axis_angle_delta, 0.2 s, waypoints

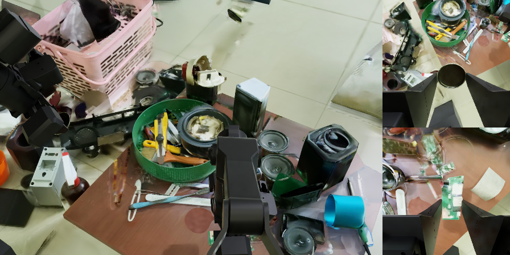R 305 -146 60, -1 -1 -100, -83 -56 2, 27. L 247 199 249, 44 -20 -87, -42 -91 0, 43. Camera -63 -294 769, 59 37 -72, 53 -85 0

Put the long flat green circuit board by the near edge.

right position: -0.1 0.1 -0.1; rotation: -0.01 0.01 1.00 1.1; gripper: 2.1
left position: 0.0 0.0 0.0; rotation: 0.38 0.82 -0.43 0.1; gripper: 3.7
